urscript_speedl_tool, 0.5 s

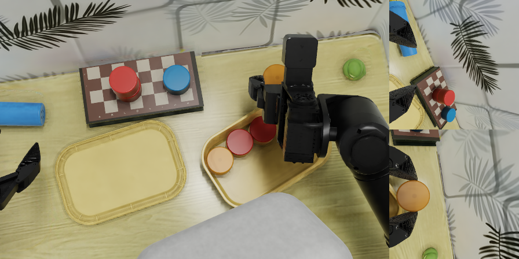R 154 991 299, 1 83 56, 100 0 -2, 53. L -303 922 172, 27 58 77, 94 0 -33, 65. Camera 1119, 0 98 20, 100 0 0

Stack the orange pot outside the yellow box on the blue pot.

speedl(in_tool([0.020, -0.148, -0.006, 0.40, 0.00, -0.57]), a=5) # right
rq_move(143) # right
speedl(in_tool([0.000, 0.000, 0.000, 0.00, 0.00, 0.00]), a=5) # left
rq_move(72) # left
